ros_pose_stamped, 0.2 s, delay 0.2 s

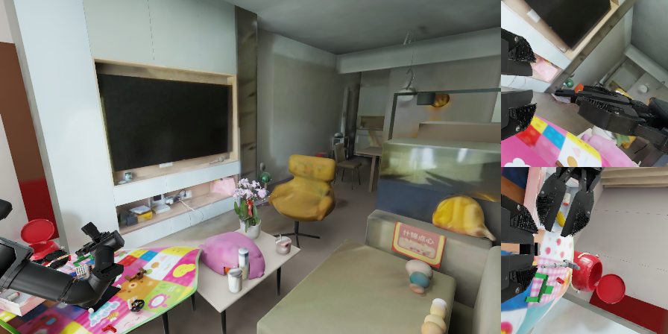R 403 80 270, -6 91 -41, 97 15 18, 12. L 355 155 242, 99 -15 1, -10 -68 -72, 17. Camera -243 -1218 1021, 89 39 -24, 41 -91 0
right_pose: {position: {x: 0.4031, y: 0.0804, z: 0.2700}, orientation: {x: -0.509, y: -0.668, z: -0.409, w: 0.358}}
right_gripper: {position: 0.0119}
left_pose: {position: {x: 0.3555, y: 0.1551, z: 0.2422}, orientation: {x: -0.625, y: 0.324, z: -0.672, w: 0.230}}
left_gripper: {position: 0.0172}

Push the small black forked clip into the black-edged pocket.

right_pose: {position: {x: 0.4087, y: 0.0503, z: 0.2765}, orientation: {x: -0.393, y: -0.758, z: -0.391, w: 0.345}}
right_gripper: {position: 0.0000}
left_pose: {position: {x: 0.3555, y: 0.1551, z: 0.2423}, orientation: {x: -0.625, y: 0.325, z: -0.672, w: 0.230}}
left_gripper: {position: 0.0177}
